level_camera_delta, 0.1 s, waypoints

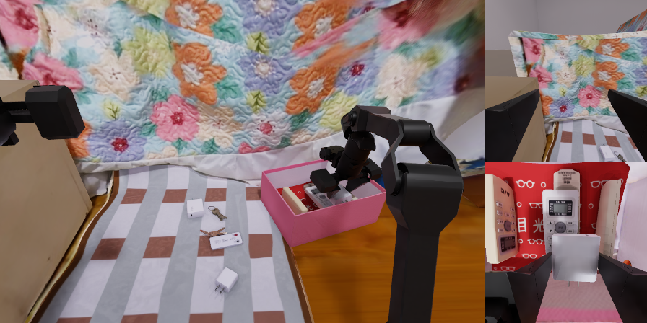R 266 477 566, -6 99 15, 94 0 35, 50. L -303 124 359, -12 -4 99, 99 1 12, 86. Camera 569, 0 55 84, 100 0 0

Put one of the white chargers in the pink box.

R500507500501500500502 L500503504498500500500
